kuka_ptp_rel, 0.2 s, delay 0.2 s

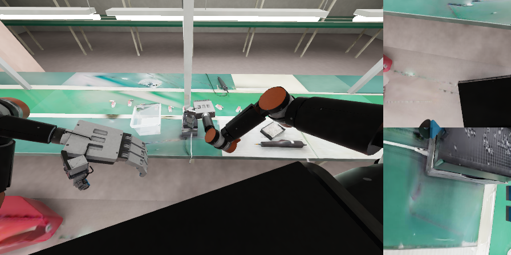R joints -26 94 130 63 3 -85 -39, 653 -209 101, -6 5 -100, -69 72 8, 114, tips -100 -38 149, -154 -187 136, -111 -186 140, -83 -203 137. L joints -144 -77 -63 96 -87 -97 -143, 367 204 269, 6 50 -86, 40 -81 -44, 135, tips -104 39 146, -151 197 132, -122 214 131, -90 226 131. Torso joints 511. Base. Head -17 49. Camera 128 -19 696, 62 -19 -76, -30 -95 0

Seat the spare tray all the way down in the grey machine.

R: PTP_REL {A1 -1.53, A2 0.04, A3 1.14, A4 -1.41, A5 -2.27, A6 -0.79, A7 -0.72}
R: GRIP(112.4)
L: GRIP(136.1)
